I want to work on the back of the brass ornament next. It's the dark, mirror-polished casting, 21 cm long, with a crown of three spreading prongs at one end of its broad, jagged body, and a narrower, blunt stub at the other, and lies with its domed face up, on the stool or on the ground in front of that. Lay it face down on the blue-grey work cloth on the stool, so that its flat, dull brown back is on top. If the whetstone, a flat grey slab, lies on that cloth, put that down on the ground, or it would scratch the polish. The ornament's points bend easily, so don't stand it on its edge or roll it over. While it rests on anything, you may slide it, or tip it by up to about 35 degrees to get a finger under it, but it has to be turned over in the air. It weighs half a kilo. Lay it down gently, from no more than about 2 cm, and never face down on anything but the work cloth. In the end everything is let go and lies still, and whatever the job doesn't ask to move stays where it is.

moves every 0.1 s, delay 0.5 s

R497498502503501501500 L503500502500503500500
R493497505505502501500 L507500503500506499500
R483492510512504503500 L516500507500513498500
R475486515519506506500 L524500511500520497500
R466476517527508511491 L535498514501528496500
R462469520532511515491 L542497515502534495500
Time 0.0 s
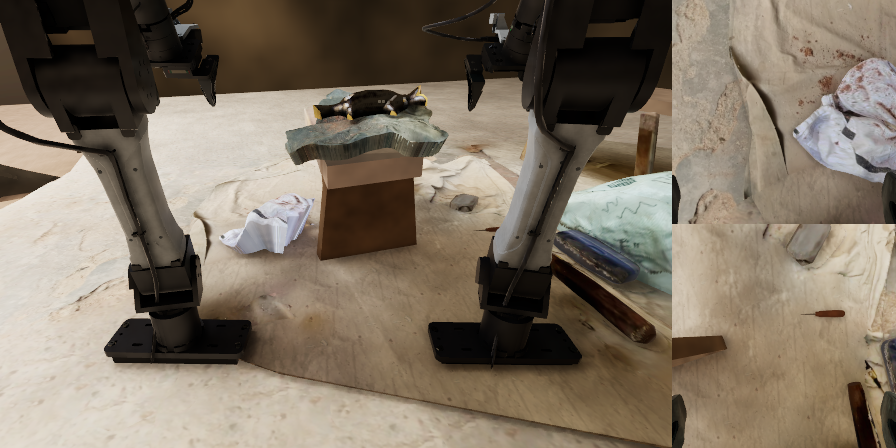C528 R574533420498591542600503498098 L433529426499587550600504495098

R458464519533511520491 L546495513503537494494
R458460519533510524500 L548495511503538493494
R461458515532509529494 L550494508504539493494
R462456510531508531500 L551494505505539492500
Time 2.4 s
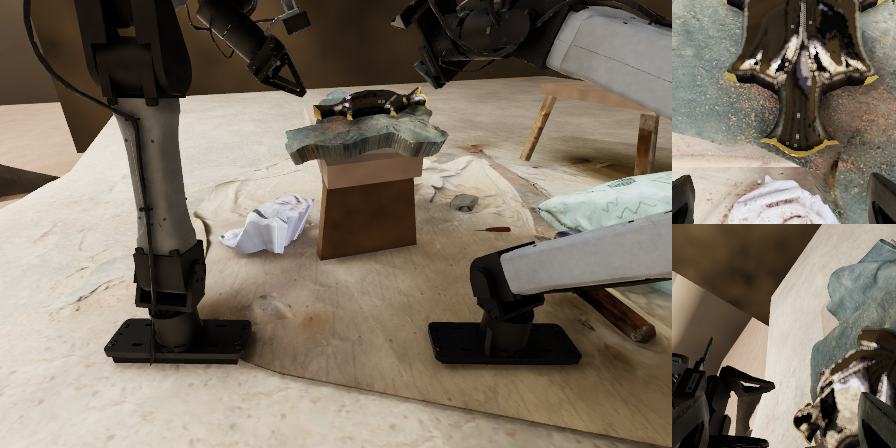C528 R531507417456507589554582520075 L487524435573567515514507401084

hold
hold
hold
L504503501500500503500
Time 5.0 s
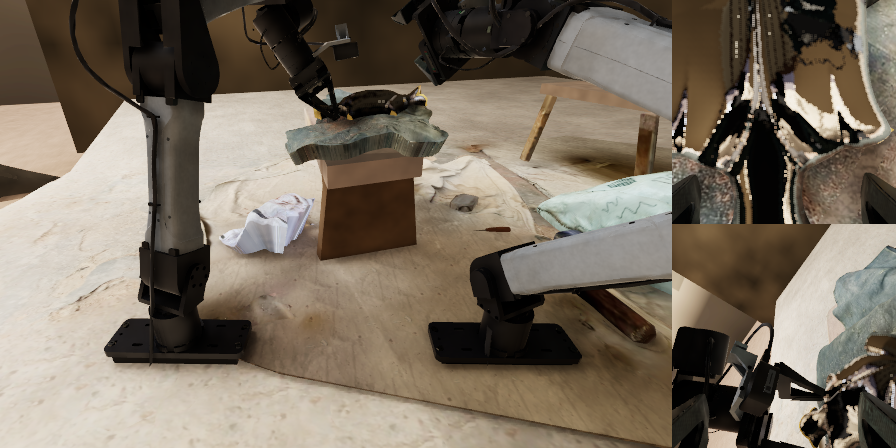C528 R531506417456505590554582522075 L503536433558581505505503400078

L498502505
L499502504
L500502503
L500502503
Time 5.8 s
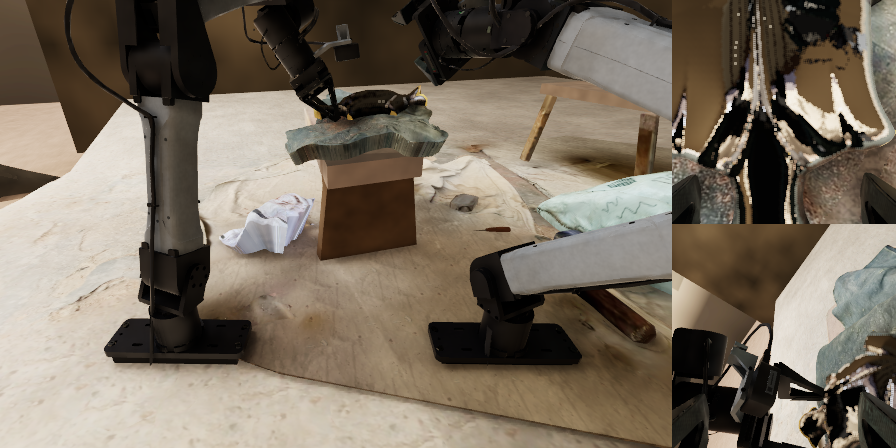C528 R531506417456505590554582522075 L503536433557582507506505400078

L500502503
L500502503
L500502503
L500502503
L500501505500500500493
L499501507501500500493
L500501505500500500460
L500501503499500500460
L499501500498500500460
L500501500498500499460
L500501500498501499460
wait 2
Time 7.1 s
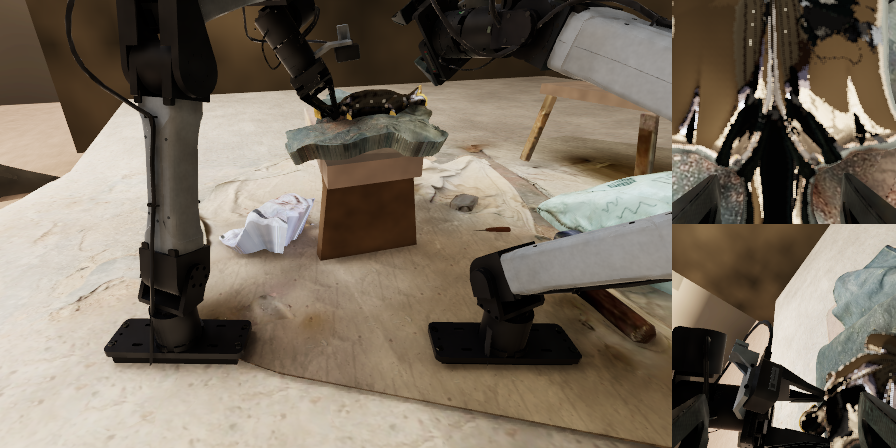C528 R531506417456505590554582522075 L503536435556582510507508401058

L500499500
L500497500
L500493500
L500488500499499498490
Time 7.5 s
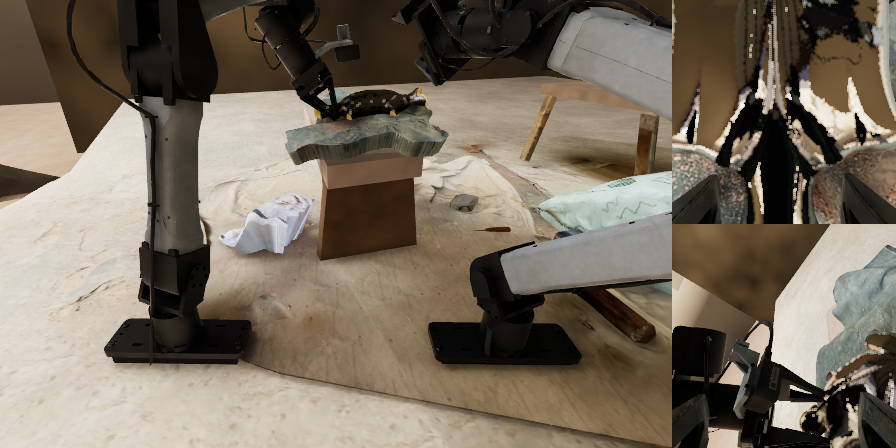C528 R531506417456505590554582522075 L503536435556582510507507400059

L502484501500497496490
L503480503502494494490
L505476504503491490490
L507472506504488486490
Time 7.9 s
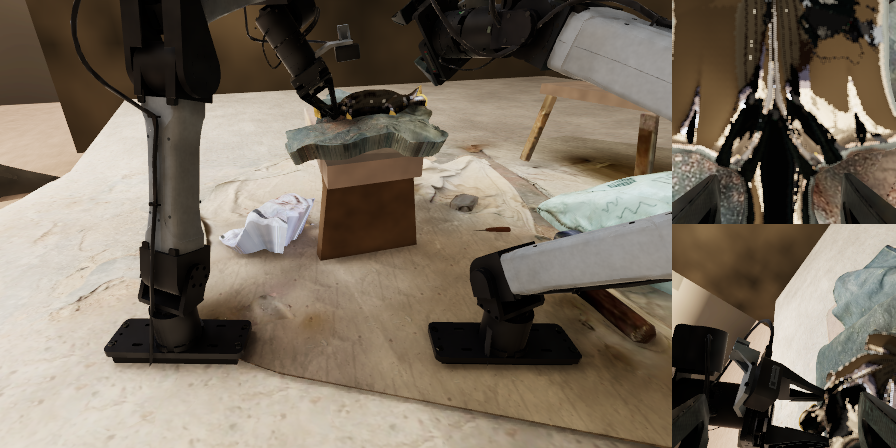C528 R531506417456505590554582522075 L503536435556582509506506400059

L509469507506487483490
L510465507508487480490
L510461508509486478490
L511457508510487476490
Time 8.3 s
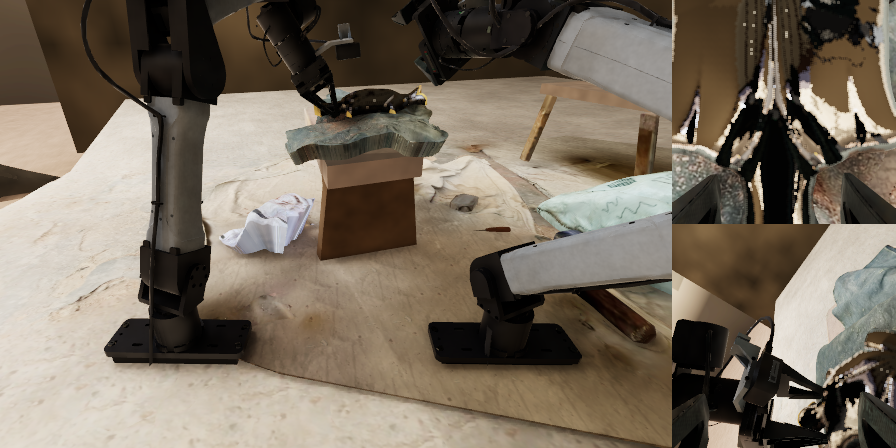C528 R531506417456505590554582522075 L503535436555583508507505400059

L512452507512488475490
L513448506513490474490
L513445504514492473490
L514440501516494471490
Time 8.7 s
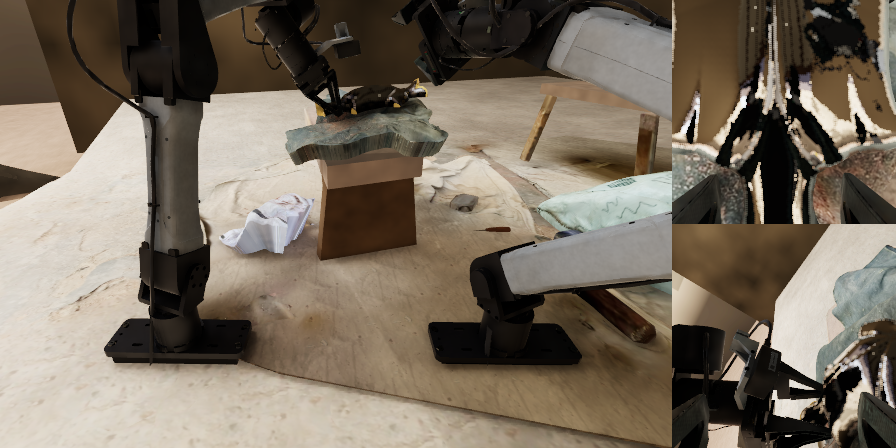C528 R531506417456505590554582522075 L504535437559579513519502402059

L514438498516496472490
L514435495517498472490
L514435493517501475490
L514435490518503477490
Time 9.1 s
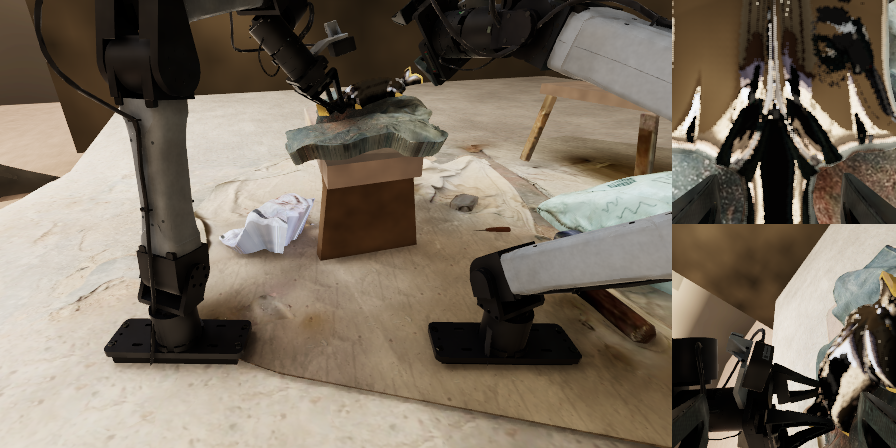C528 R531506417456505590554582522075 L504534439565573523535498406059

L514435489519506480490
L514436488519507482490
L514437487519508483490
L513438486519509484490
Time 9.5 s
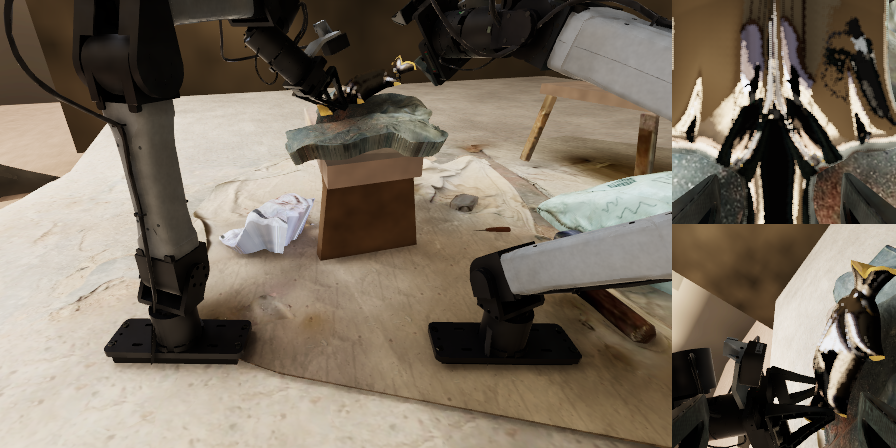C528 R531506417456505590554582522075 L504533441569566530545494411059

L512439485519509485490
L512439485519509485490
L511442486518509486490
L510450488516508488490
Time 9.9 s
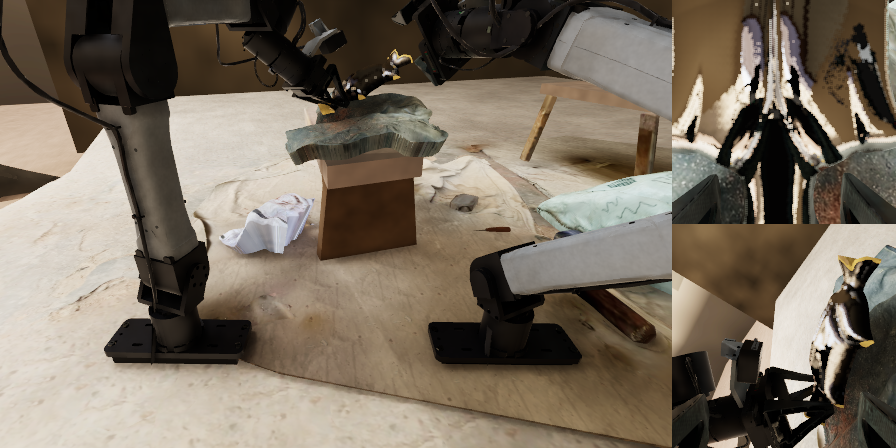C528 R531506417456505590554582522075 L504532442571561534549491413059

L509464492512506491490
L507478498508504494490
L504490503505502497490
L501497504
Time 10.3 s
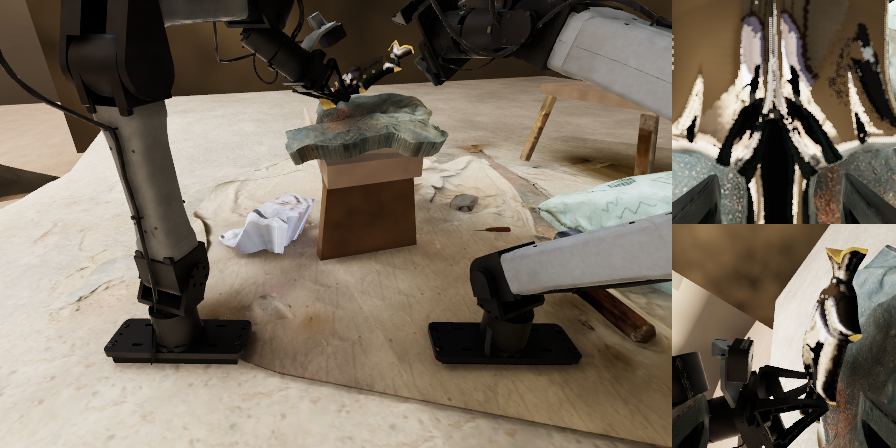C528 R531506417456505590554582522075 L504528441574557536548493413059

L500500503
L500502503
L500503502
L500502502
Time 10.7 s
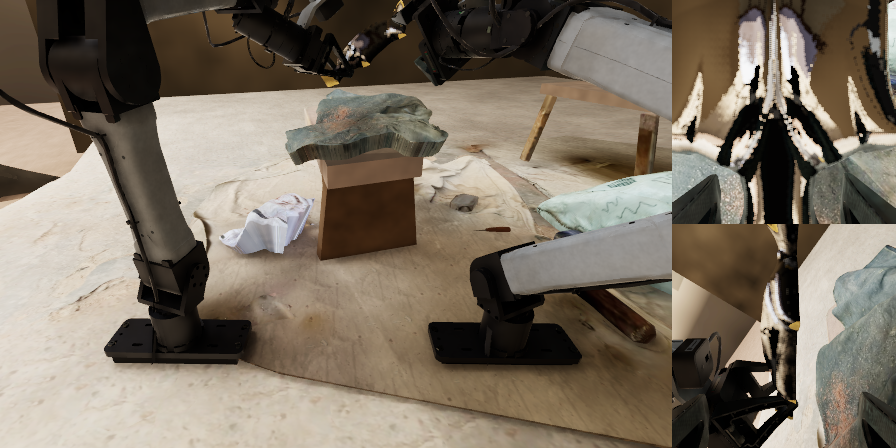C528 R531506417456505590554582522075 L506517438581545537542498409059

L499502503
L499502503
L499502502
L500502502
L500502502
L500502502
R495499509 L499502502
R491497517 L499503502
R483496533 L499502502
R478492544501501500500 L500502501
R477486548504502501500
R479480546506502502500
R487478534507502503500
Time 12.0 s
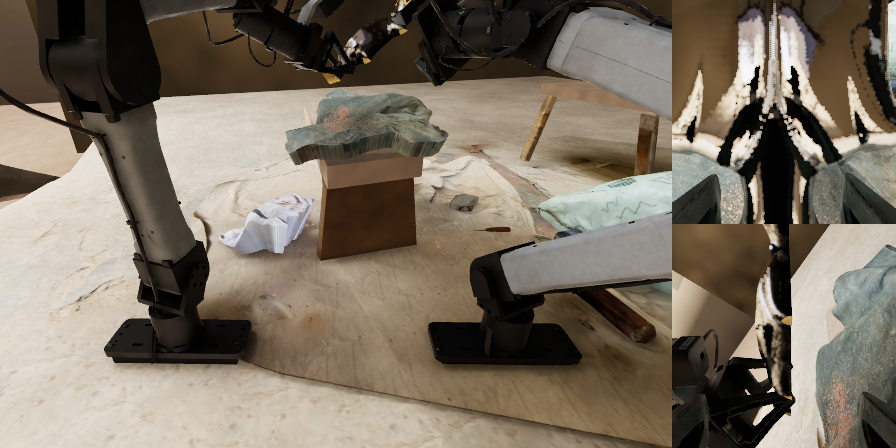C528 R530507417456506589554582521075 L506516438582544537542499409059

R493473522509501504500
R498473511509501504500
R501477506507501503500
R502481504506501502500
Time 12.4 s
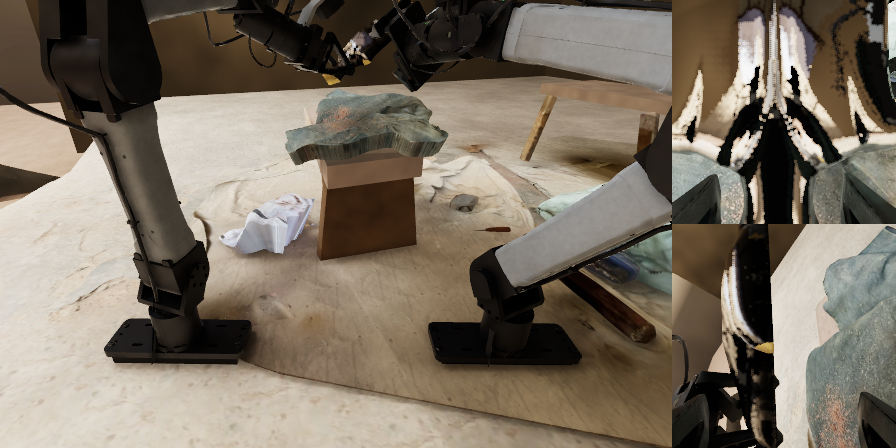C528 R523512432456514589557581515075 L506517439581544538542499409059

R502483503505501502500
R502485503504501502460
R502486503504501501460
R502488502503501501460
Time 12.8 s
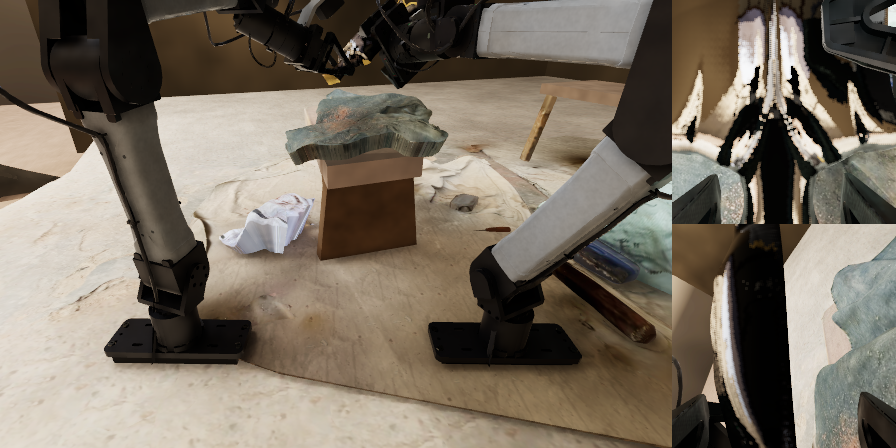C528 R519511439456511589556581517075 L506517439581544538542499409059

R502496502501501500464
R501498501501501500470
R501498501501501500470
R501499501501500500471
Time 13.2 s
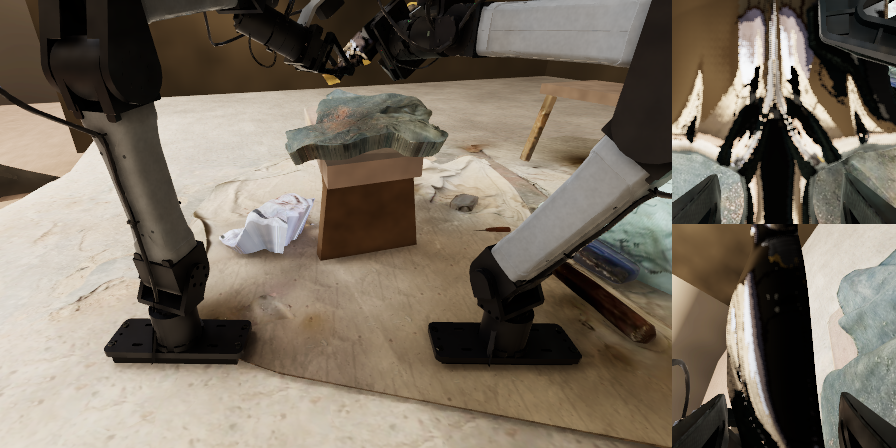C528 R519509439456509589555581519046 L506517439581544538542499409059

hold
hold
L499501499499500501531
L499501499499500501531
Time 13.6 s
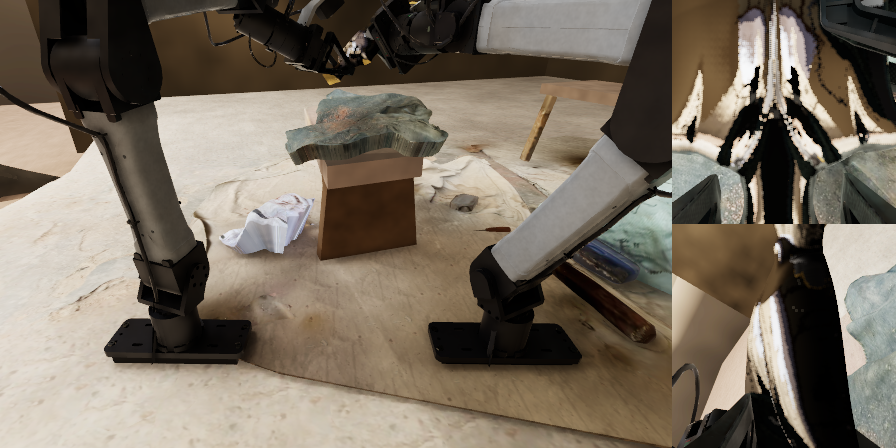C528 R519507440456507589554581521030 L506517439581544538542499409059

L499501499499500501526
R501487497504500502490 L498514496494499503500
R501474494508500504490 L497523496491499504500
R501470494510500505490 L497523496491499504500
R501470495510500505490 L493520495491499504500
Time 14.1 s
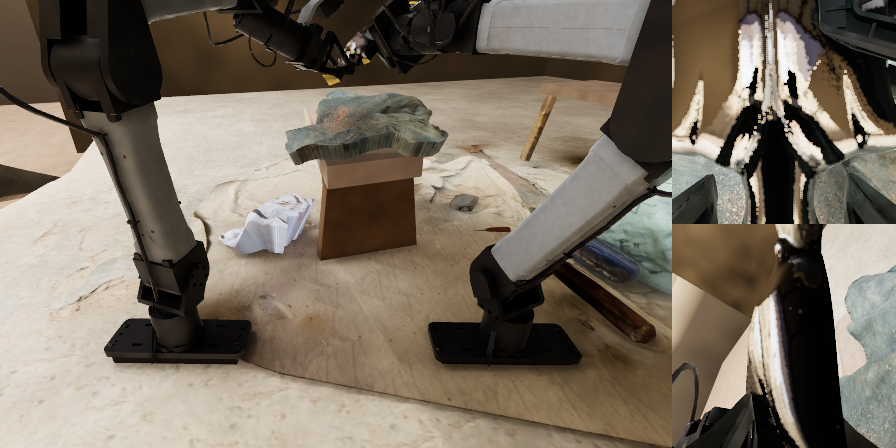C528 R519508440456509589555581519029 L507515440582542539542501409075

R502471495509500505490 L490513494493499503500
R501476496508500504490 L478500490496499502500
R500484498505500501490 L467489486
R498490498505500494490 L453477478
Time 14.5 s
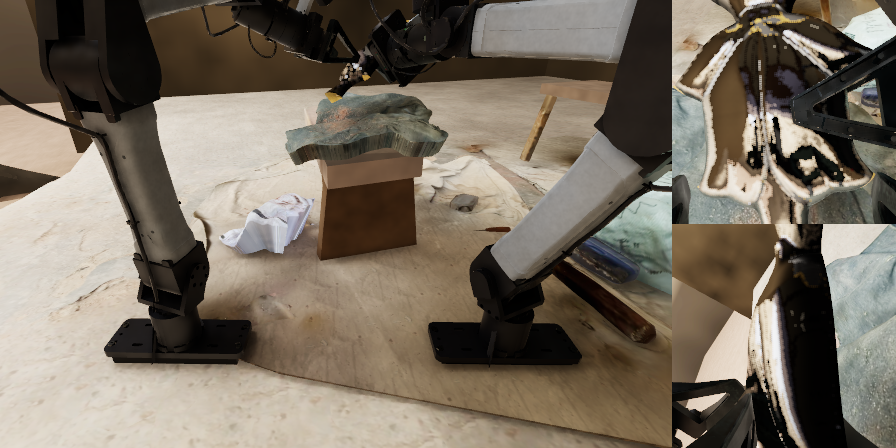C528 R519514441457517589558580513029 L507511440583539540542504409088

R497495497505499487490 L448466470
R494498495508499477490 L452466466500504500500
R493500492510498468490 L458472463498505500500
R492502490511498461490 L472485467495506500500
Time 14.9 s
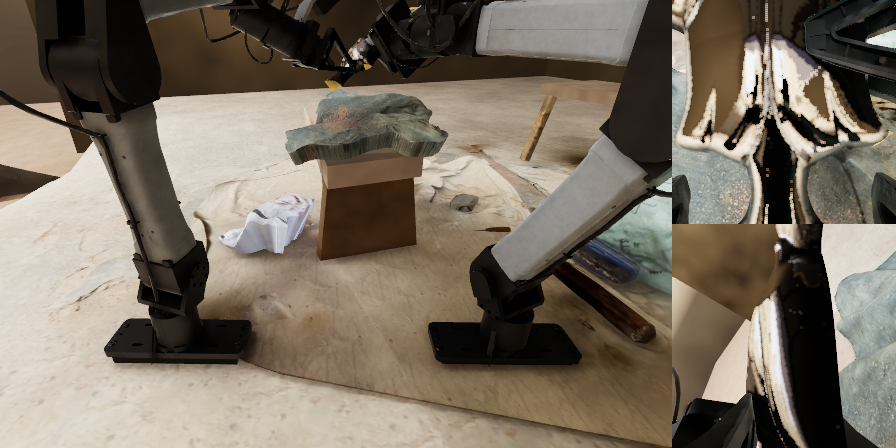C528 R520509440457509590556581519029 L503515438581544538542500409088

R493505489511498456490 L482495474493506499500
R495508489511498453490 L494505485492506498500
R496511488511498452490 L499509492492504498500
R495516487511498450490 L501508496494503498500
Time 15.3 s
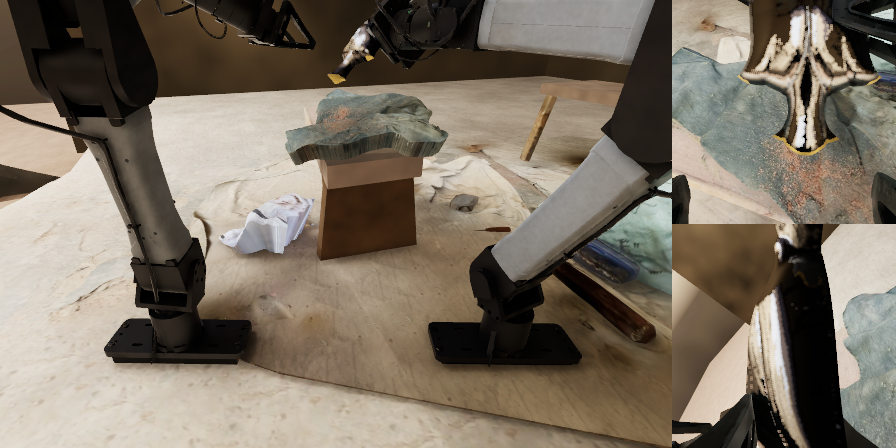C528 R520504439458505590565572526029 L485504434579543544546504412088

R494519486511498450490 L501505498495502498500
R493523485511497449490 L501504500496501498500
R494524485512497448490 L501504501496501499500
R495525485512497448490 L500504501497501499500
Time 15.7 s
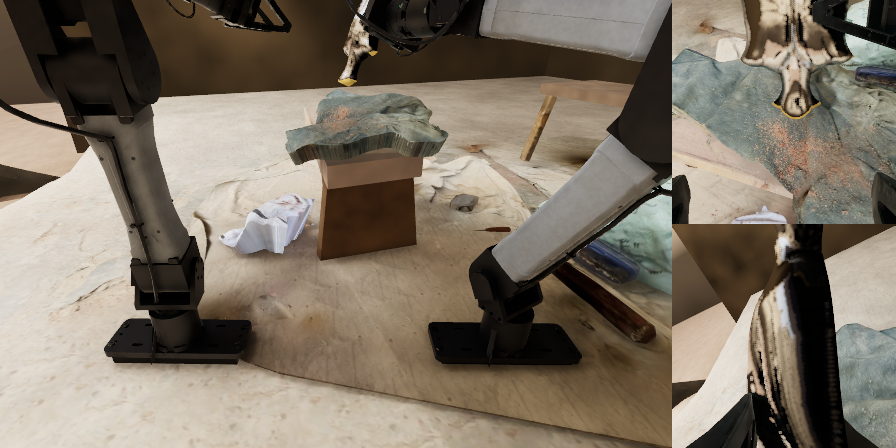C528 R518500436458507590585538537029 L479499427580543541544504410088

R495526485513497448490 L500503502
R496531486512497449490
R496537488511498449490
R496546490510498450490 L500498499
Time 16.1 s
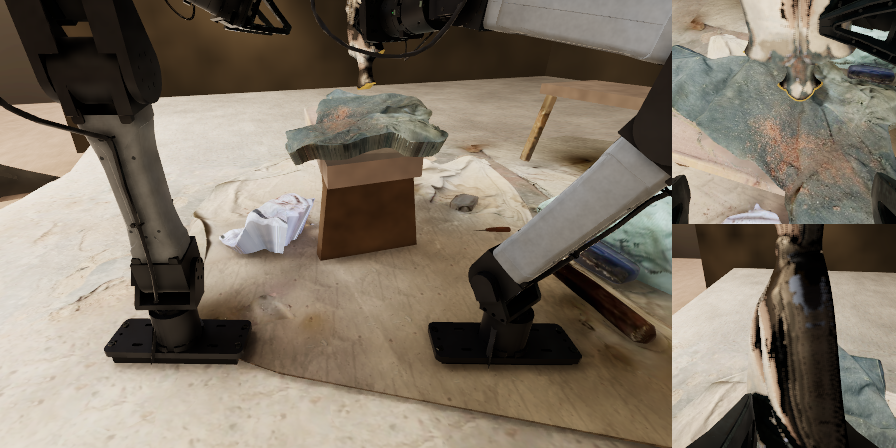C528 R515500432458511590591498542029 L479500426581544539542503409088

R495553493509498450490 L500498500
R495556494508497451490
R495553494509497453490
R496548493510496457490
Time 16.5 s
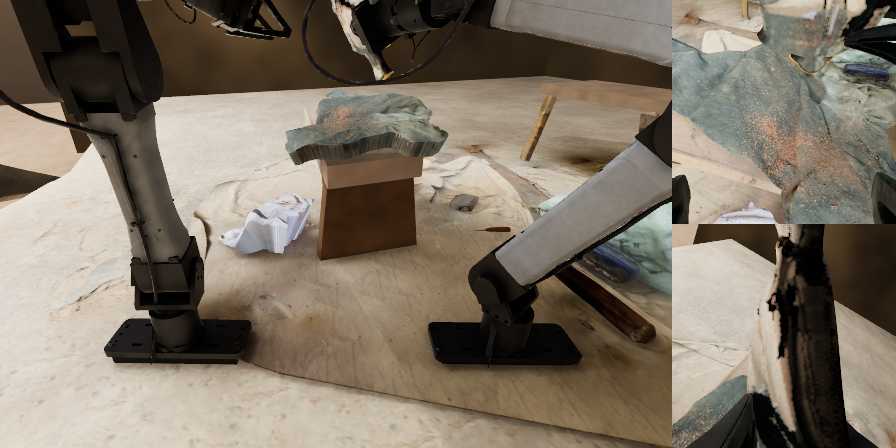C528 R513499426460512591574446540029 L479501427582544537542499409088

R497544492510496460490
R499541494508497467490
R499540496506498474490
R500539499503500482490
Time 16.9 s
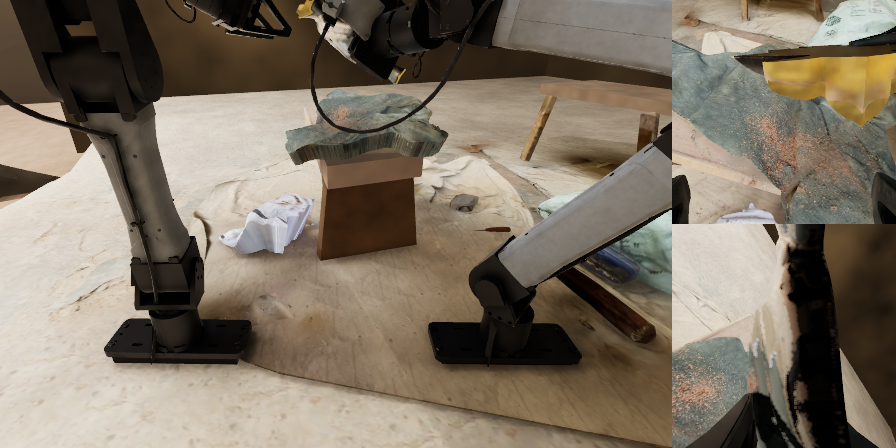C528 R511508423463518591541415533029 L479501427582544537541499409088

R500538500500500488490
R500534501499501493490
R500531500498501496490
R500527500498501497490
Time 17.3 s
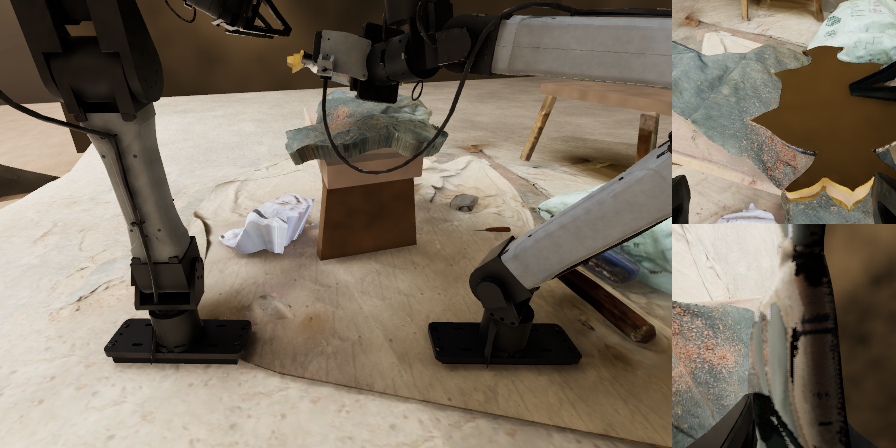C528 R510517420465520591507403524029 L479501427582544537541500409088

R500526500497501497490
R499524499497500497490
R499523499496500497490
R500522499496500497490
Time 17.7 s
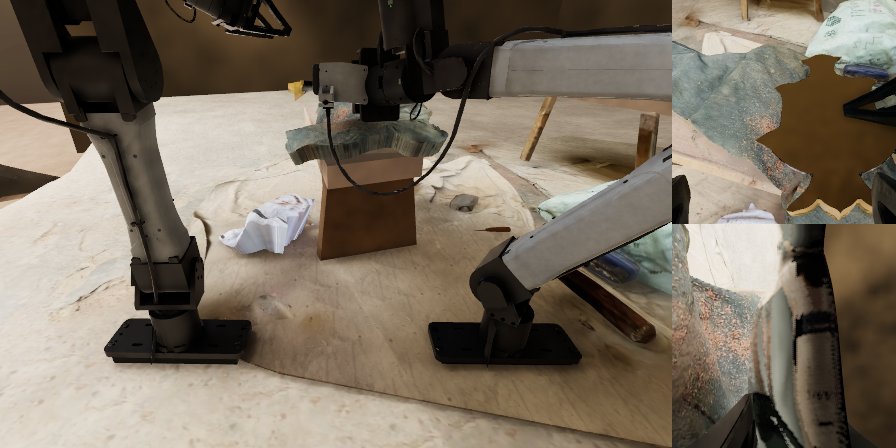C528 R510524419466521592497402521029 L479501427582544537541500409088

R499521499496500497490
R499521499496500497490
R499522499495500496490
R499522499495500496490
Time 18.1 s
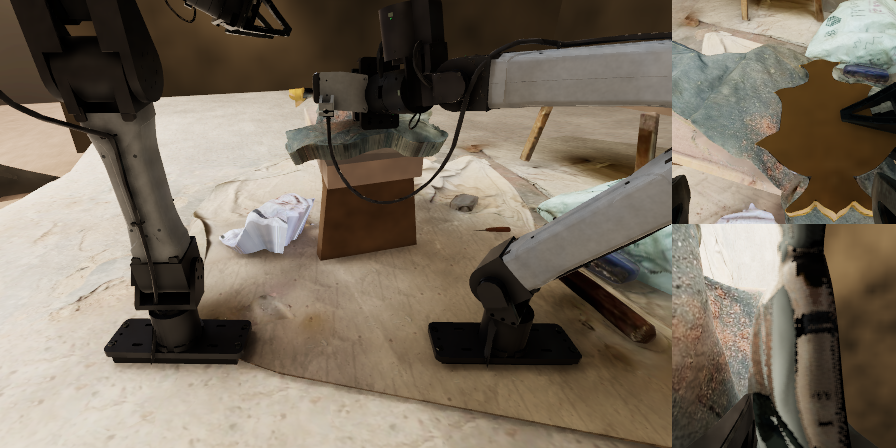C528 R510527420466519592497402520029 L479501427582544537541500409088

R500520499495500496490
R499516499496500497490
R500511499497501498490
R500508500497501499490
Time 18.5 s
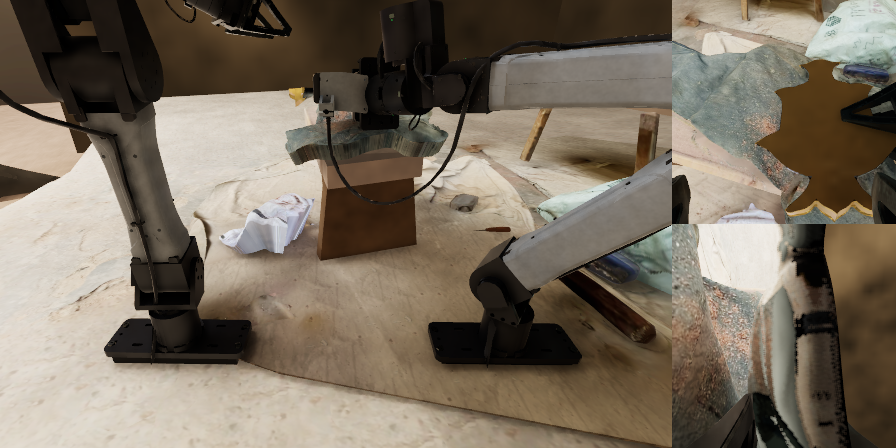C528 R510527420466519592498402519029 L479501427582544537541500409088

R500506500
R501505501
R501505501
R501505501
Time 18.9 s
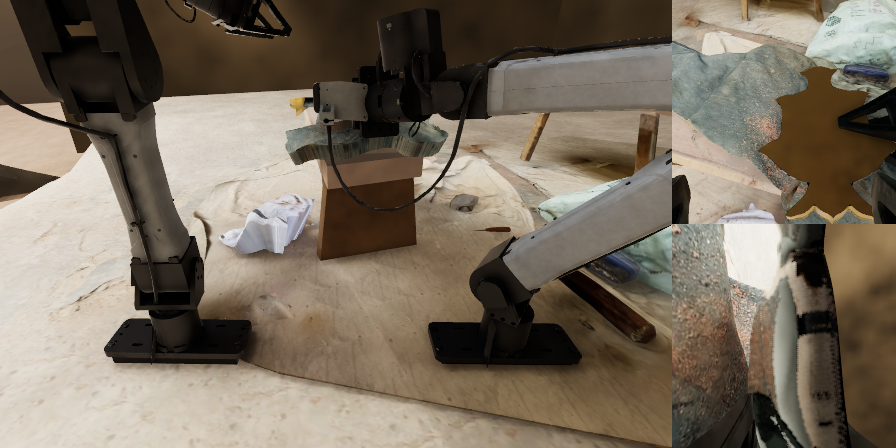C528 R510530419466521592496402521029 L479501427582544537541500409088

R501505501
R501504501
R501504501
R501504500
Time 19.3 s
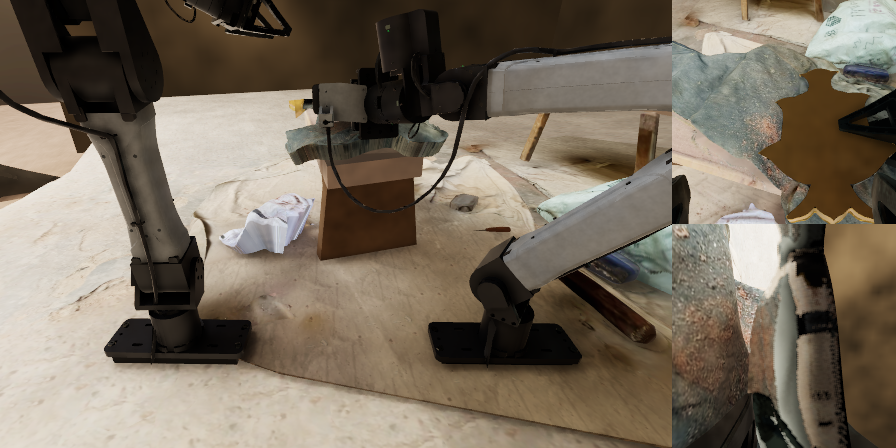C528 R510531419467522592496402522029 L479501427582544537541500409088

R501504500
R501503500
R501503500
R501503500
R501503500
R501503500
R501503500
R500503500
R500503500
R500501500500500499508
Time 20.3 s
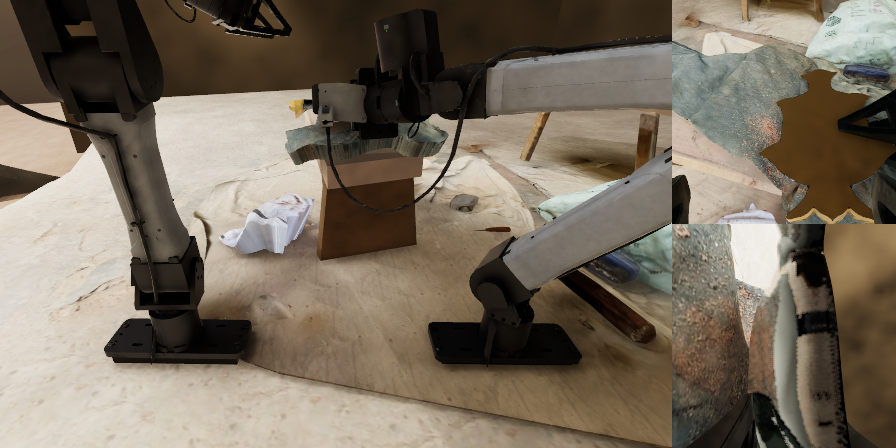C528 R510531419467522592496403522029 L479501427582544537541500409088

R500500500
R500497500500500499514
R500493500500500499506
R499492500501499497511
R498495499501498495506
R497494499501497495512
R497497499501497494508
R497501496500496493505
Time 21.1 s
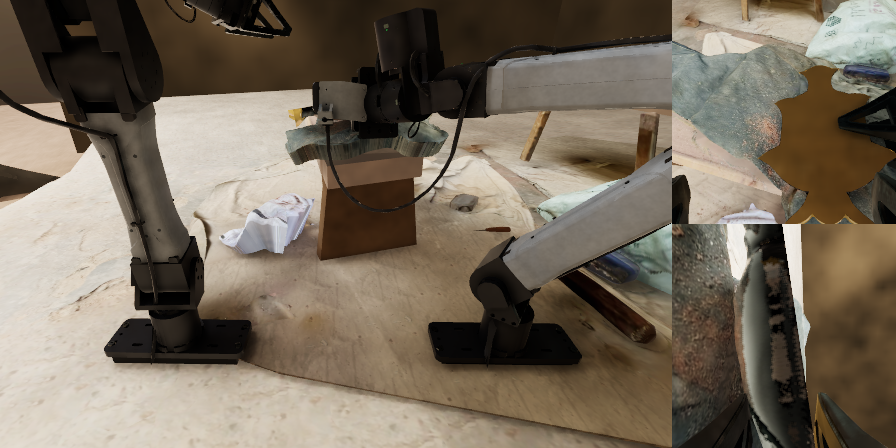C528 R510530419468522592499403523036 L479501427582544537541500409088

R498504493500496492500
R501503486500496492500
R504501478501496492500
R507498471501496493500
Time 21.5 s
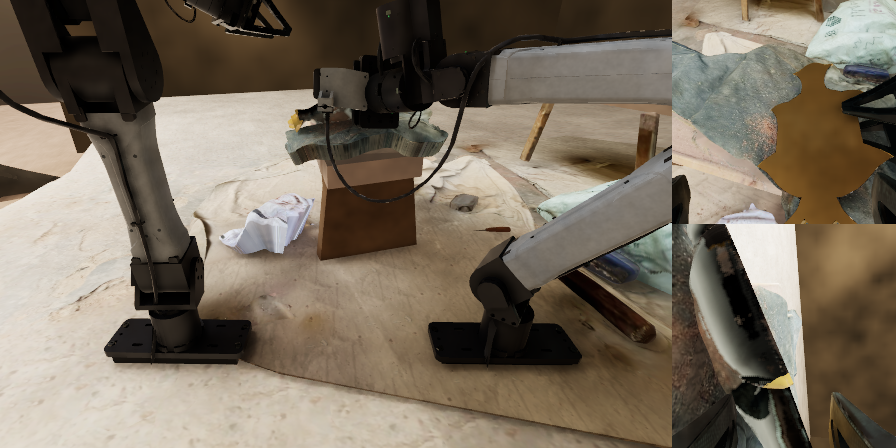C528 R511526420469521593502403523049 L479501427582544537541500409088

R510497468501497493500
R515495467500498492500
R520494467500499491500
R529488472499500490515
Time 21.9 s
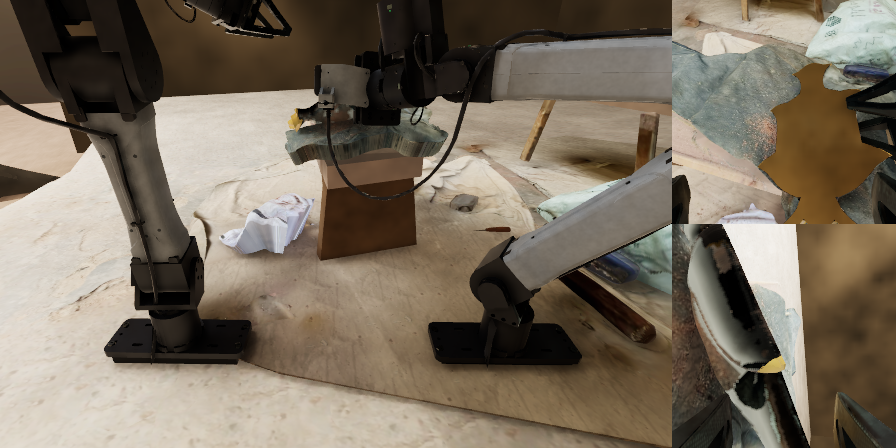C528 R511525418469522593502403523052 L479501427582544537541500409088

R535483478499500489515
R535484485499500488516
R529490487499499487508
R514506491499497486500
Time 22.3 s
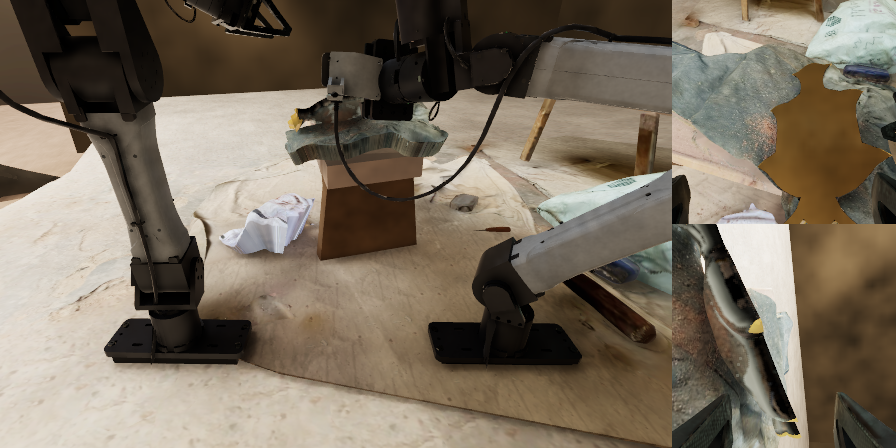C528 R514520407466519592504402522052 L479501427582544537541500409088

R504514494499497486500
R498517496499496487500
R496514497500496488500
R495512498500496489500
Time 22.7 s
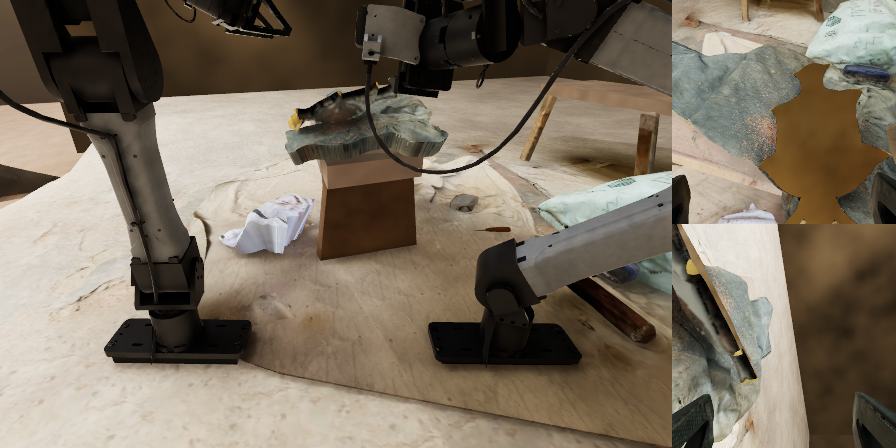C528 R525508400467517593508402520072 L479501427582544537541500409088

R495510498500496490500
R495509498501496491500
R495508498501496493500
R495506499500497495500
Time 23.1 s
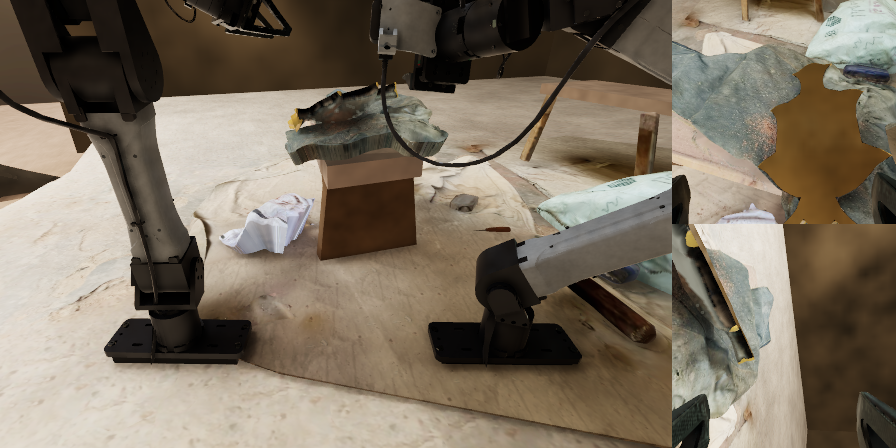C528 R529507399468519593505402522074 L479501427582544537541500409088

R497504499500498497500
R498501499
hold
hold
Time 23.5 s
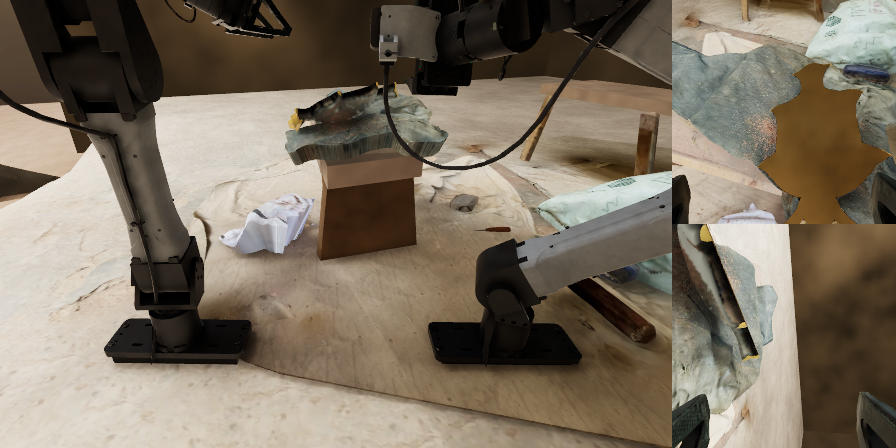C528 R529509399468521593500402522074 L479501427582544537541500409088

hold
hold
R496503503499501498500
R490505504497500495500
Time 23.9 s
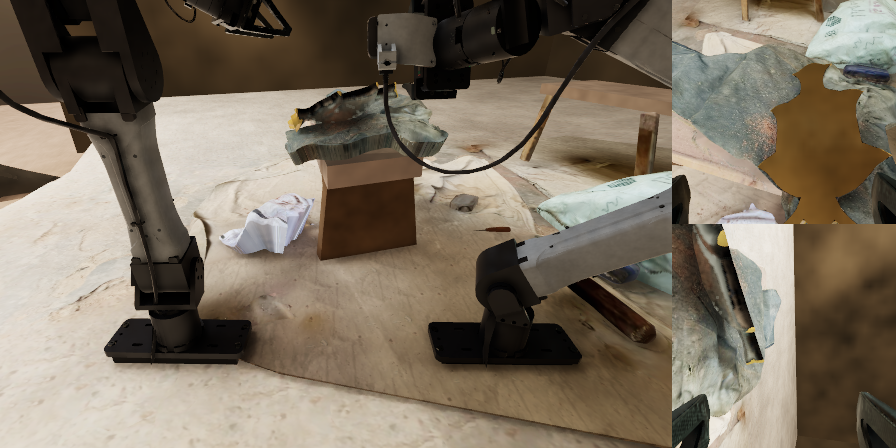C528 R528510398467522592495402521074 L479501427582544537541500409088

R478512509494500488492
R470517512491500483492
R466520515490500481489
R468523517489500481493
R477522521491500487491
R484518524494500493494
